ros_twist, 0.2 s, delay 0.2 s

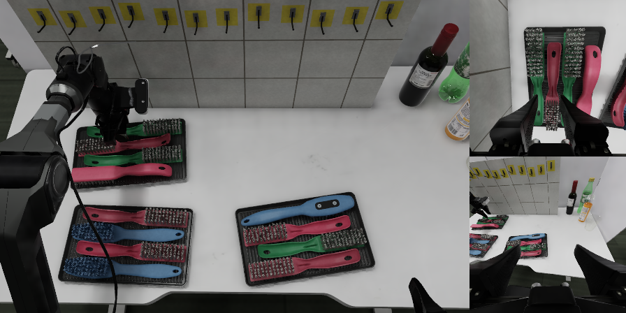R 102 -284 259, 86 16 -48, 13 -99 -10, 99. L 461 293 75, 4 -4 -100, -99 -11 -3, 39. Camera -6 -2 853, 46 4 -89, 3 -100 -3

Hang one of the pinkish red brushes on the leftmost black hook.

right_twist: {linear: {x: 0.000, y: 0.000, z: 0.000}, angular: {x: 0.00, y: 0.00, z: 0.00}}
right_gripper: {position: 0.099}
left_twist: {linear: {x: -0.002, y: 0.003, z: 0.001}, angular: {x: 0.00, y: 0.00, z: 0.00}}
left_gripper: {position: 0.038}
